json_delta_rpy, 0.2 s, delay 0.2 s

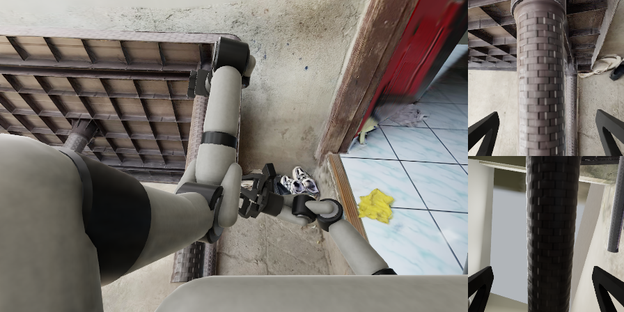R 418 69 684, 24 95 23, 18 18 -97, 89. L 659 122 809, 65 24 -72, 5 -96 -27, 89. Base. Camera 66 59 1163, 70 0 -71, 0 -100 0

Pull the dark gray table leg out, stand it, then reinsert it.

{"right": {"position": {"x": -1.5, "y": -2.8, "z": -1.0}, "grip": 1.00}, "left": {"position": {"x": -2.7, "y": 5.0, "z": -0.4}, "rotation": {"roll": 1.6, "pitch": -0.3, "yaw": 1.0}, "grip": 1.00}}
